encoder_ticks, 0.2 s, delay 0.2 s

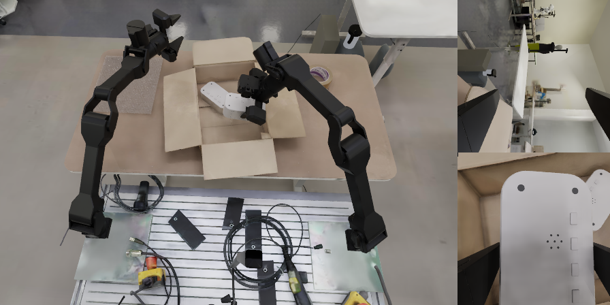R joints 36 132 130 -64 -24 -47, 392 -42 158, 5 54 -84, 100 -4 4, 75. L joints -10 148 127 17 25 -88, 692 206 210, 81 -58 -7, 6 -4 100, 86. Camera -152 -21 904, 44 3 -90, 5 -100 -1
2453,3555,3526,1314,1773,1508,75,1930,3734,3489,2242,2335,1042,86

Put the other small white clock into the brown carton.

2458,3585,3518,1333,1787,1506,67,1928,3754,3462,2289,2331,1045,86
